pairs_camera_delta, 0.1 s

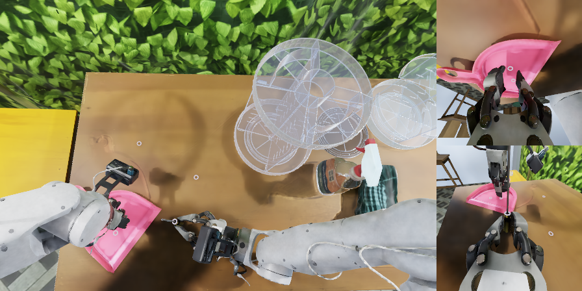R -96 190 627, -95 -25 17, 29 -93 24, 14. L -255 179 649, -6 28 96, 91 41 -6, 21. Camera 720, 7 -29 -96

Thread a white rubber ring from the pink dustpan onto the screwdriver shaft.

R: grip=-14 | L: position x=-1 y=+6 z=+15 rotation rx=-0.2 ry=-0.1 rz=-0.1 grip=+1
